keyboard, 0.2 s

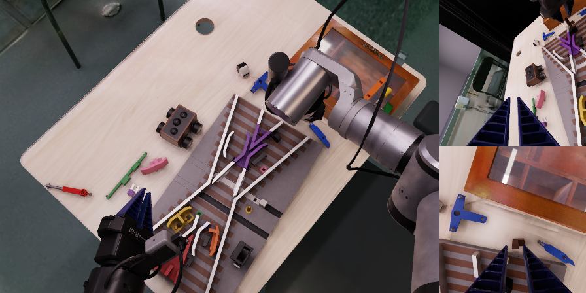R 168 979 433, 11 94 32, 94 1 -35, 26. L -132 813 198, 21 30 93, 57 73 -36, 12. Camera 1024, 0 94 34, 100 0 0

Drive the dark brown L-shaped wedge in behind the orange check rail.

R> f3 w1 x1
